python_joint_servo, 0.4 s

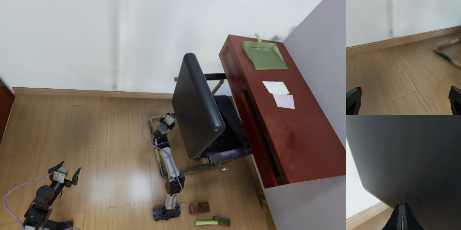R joints 12 113 109 10 55 -5, 562 -375 435, 73 -68 5, -68 -73 1, 0. L joints -21 46 55 -20 4 0, 283 227 376, 89 -42 -19, -43 -90 1, 89. Camera 6 -2 1460, 46 -30 -84, -15 -95 26
right.servo_j([0.205, 1.977, 1.901, 0.171, 0.952, -0.090])
right.gripper.move(0.000)
left.servo_j([-0.369, 0.805, 0.952, -0.343, 0.078, 0.002])
left.gripper.move(0.089)

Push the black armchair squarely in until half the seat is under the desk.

right.servo_j([0.153, 1.985, 1.920, 0.170, 1.092, -0.089])
left.gripper.move(0.090)
